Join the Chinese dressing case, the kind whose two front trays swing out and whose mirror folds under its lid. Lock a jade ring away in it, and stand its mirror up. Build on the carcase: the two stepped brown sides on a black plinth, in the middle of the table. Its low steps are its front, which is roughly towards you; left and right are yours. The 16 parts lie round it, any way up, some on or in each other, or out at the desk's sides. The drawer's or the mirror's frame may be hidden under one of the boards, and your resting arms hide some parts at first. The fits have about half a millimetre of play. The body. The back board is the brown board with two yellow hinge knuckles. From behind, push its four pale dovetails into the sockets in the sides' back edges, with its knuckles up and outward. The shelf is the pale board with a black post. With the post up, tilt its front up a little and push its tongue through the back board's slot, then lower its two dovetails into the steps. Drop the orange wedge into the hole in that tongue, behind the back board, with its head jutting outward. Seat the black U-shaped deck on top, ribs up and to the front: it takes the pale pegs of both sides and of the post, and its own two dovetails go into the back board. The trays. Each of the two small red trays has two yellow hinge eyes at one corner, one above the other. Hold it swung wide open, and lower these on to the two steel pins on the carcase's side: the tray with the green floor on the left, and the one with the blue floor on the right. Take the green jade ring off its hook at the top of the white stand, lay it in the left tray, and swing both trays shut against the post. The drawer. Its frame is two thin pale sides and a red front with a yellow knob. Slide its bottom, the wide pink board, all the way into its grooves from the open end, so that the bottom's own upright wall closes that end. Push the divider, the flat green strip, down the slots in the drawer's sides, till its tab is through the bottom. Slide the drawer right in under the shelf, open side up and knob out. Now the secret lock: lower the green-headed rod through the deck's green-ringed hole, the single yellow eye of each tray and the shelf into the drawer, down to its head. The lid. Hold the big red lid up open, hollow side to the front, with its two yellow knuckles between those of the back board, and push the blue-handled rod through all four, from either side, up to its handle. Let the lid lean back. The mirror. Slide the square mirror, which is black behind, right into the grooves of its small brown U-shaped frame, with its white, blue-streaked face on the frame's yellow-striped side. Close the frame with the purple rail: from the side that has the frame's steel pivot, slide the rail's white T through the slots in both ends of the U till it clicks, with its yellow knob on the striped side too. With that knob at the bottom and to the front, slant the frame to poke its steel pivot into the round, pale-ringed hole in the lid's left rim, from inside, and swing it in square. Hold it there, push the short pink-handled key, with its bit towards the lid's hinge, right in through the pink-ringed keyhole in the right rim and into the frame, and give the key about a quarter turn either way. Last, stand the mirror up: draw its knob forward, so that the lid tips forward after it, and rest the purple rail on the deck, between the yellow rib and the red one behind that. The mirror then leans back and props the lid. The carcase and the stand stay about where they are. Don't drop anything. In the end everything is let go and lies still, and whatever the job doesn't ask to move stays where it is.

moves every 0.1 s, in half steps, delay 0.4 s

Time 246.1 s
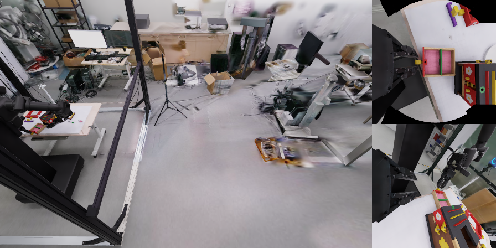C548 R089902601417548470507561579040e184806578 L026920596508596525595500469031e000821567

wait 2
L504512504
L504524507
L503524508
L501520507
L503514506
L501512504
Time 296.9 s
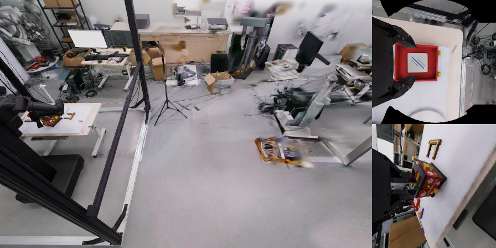C548 R061893630468571562412501453020e166823592 L000923691499596527600500506093e000819608

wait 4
L500508506
L501516510
L506518508500502497500
L504514507
L500510503
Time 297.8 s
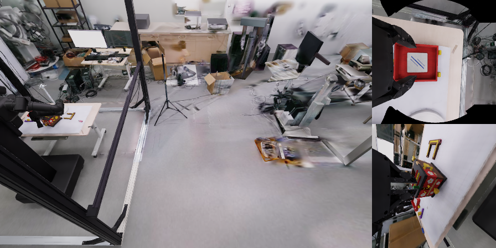C548 R061893630468571562412501453020e166823592 L000924692498596527600500506093e000819609

L501514499
L501520496
L500500500500500500500
L500500500
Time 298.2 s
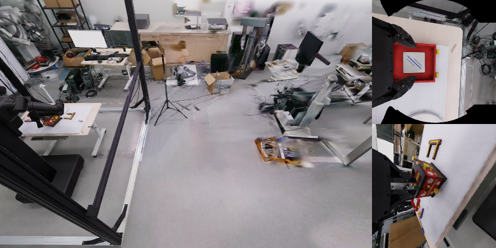C548 R061893630468571562412501453020e166823592 L000926694499596527600499506096e000819611

hold
L506498500
L506500500
L506500500
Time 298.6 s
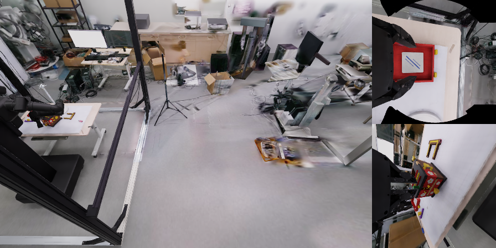C548 R061893630468571562412501453020e166823592 L000926695498596528600500506095e000819612

L506500500
hold
L503500500500500500512
L503500500500500500512
L501500499500500500510
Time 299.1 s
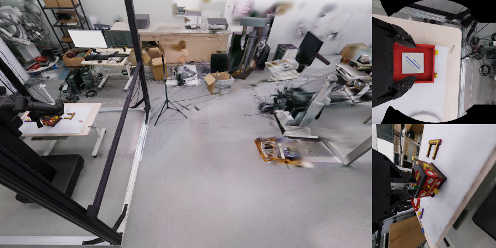C548 R061893630468571562412501453020e166823592 L000926695498596528600500506094e000819612

L501500499500500500505
hold
hold
hold
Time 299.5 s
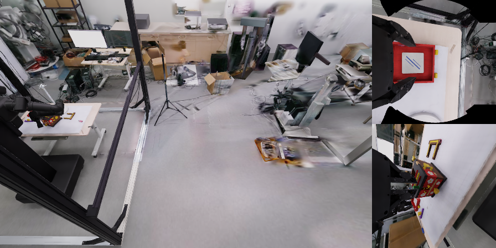C548 R061893630468571562412501453020e166823592 L000926695498596528600500506106e000819612

hold
L500484494
L500466489
L499458490
L499460490
L500476494
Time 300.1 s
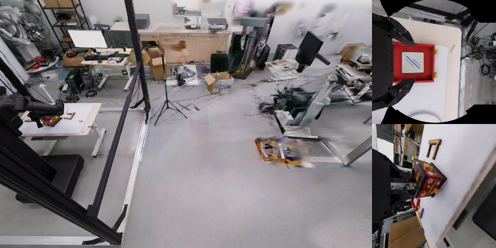C548 R061893630468571562412501453020e166823592 L000923694498596527600500506107e000818611

L497492497
hold
hold
hold
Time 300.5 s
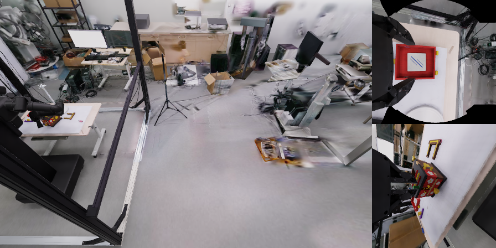C548 R061893630468571562412501453020e166823592 L000917693498596528600500506107e000818608

hold
hold
hold
hold
L501510499500500500487
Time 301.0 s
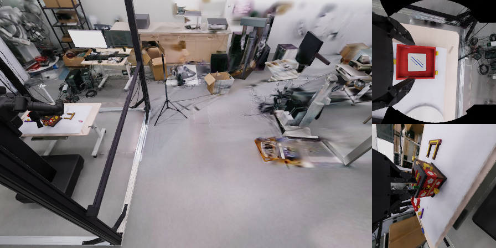C548 R061893630468571562412501453020e166823592 L000917692498596528600500506107e000818608

L504520499499500499487
L506522497499500499489
L508518497500502500495
L507516499
L507518496
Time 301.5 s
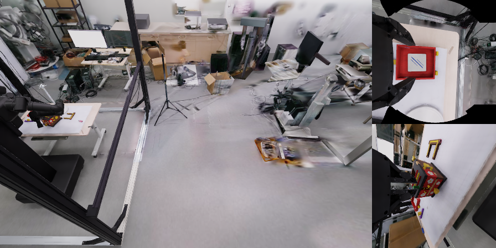C548 R061893630468571562412501453020e166823592 L000919692499596527600500506099e000818608

L508518497
L507514499
L504508499
L503504500
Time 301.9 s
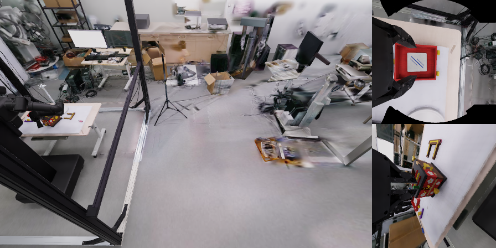C548 R061893630468571562412501453020e166823592 L000922692499596527600500505093e000819608

L503502500
L504502501
L504502501
L504502501
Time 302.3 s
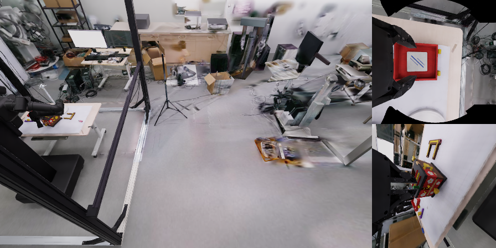C548 R061893630468571562412501453020e166823592 L000923691499596527600500505093e000819609

L504500501
L504500501
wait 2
L501510504499500499500
L501518507
L499516507
L499514507
L499510504
L500510506
L499516501
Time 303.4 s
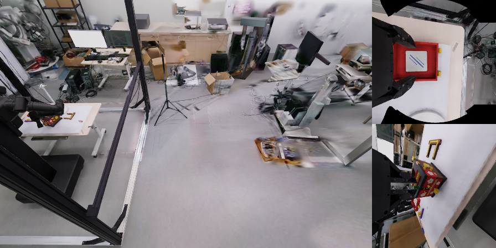C548 R061893630468571562412501453020e166823592 L000927692499596527600499505093e000820610

L499520499
L500500500
L500500500500500500500
L497504492
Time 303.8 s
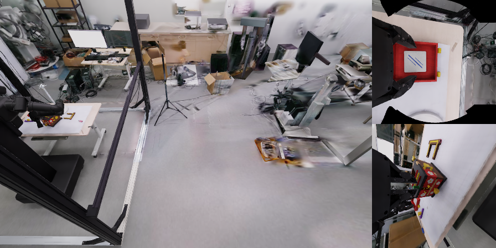C548 R061893630468571562412501453020e166823592 L000927694500596527600499505093e000819612

L499498493
Le496500499
hold
hold
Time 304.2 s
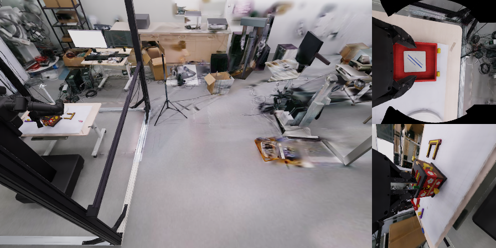C548 R061893630468571562412501453020e166823592 L000927694500596528600499505093e000819612

hold
L497500500500500500512
L497500500500500500512
L499500499500500500510
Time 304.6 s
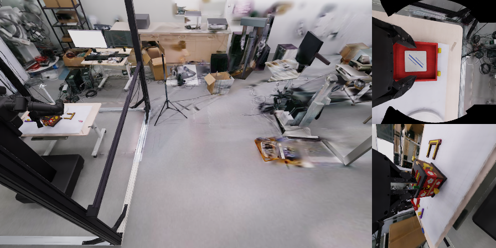C548 R061893630468571562412501453020e166823592 L000926694500596528600498505093e000819611

L499500499500500500505
hold
hold
hold
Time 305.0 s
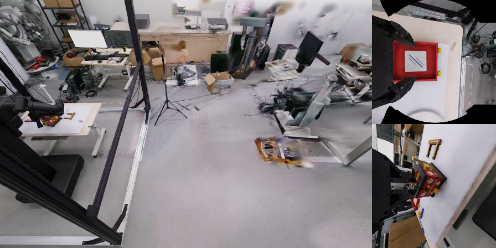C548 R061893630468571562412501453020e166823592 L000926694500596528600498505105e000819611

hold
L499484496
L500466492
L499458490
L501458490
L501476493
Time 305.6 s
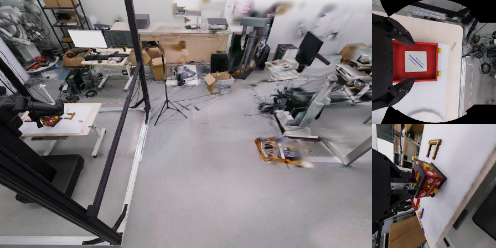C548 R061893630468571562412501453020e166823592 L000925693500596527600498505106e000819610

L501492499
hold
hold
hold
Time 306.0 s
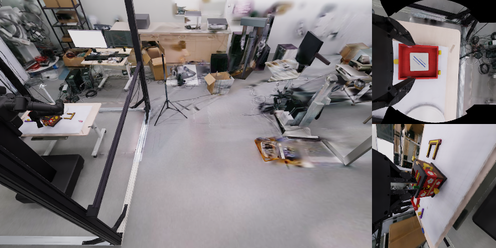C548 R061893630468571562412501453020e166823592 L000918692500596528600498505106e000818608

R520490520500486497508 L501508490499500501489
R540482539497474494508 L500516480499498501488
R540480548500482494506 L500514483500498500490
R537474551501482496511 L499514482499500501484
R543476545497472494510 L500516480499500501488
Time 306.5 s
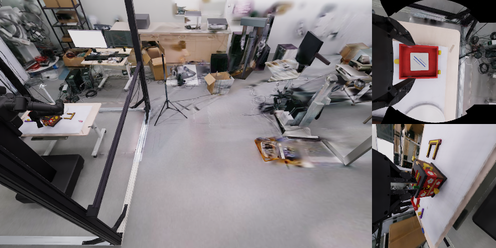C548 R061893630465572559414500449021e168820593 L000918691500596527600499505105e000819607

R540476548501482493507 L501514484500500500491
R541480552501482493511 L499508493
R541484547497472494510
R541484552503484494507
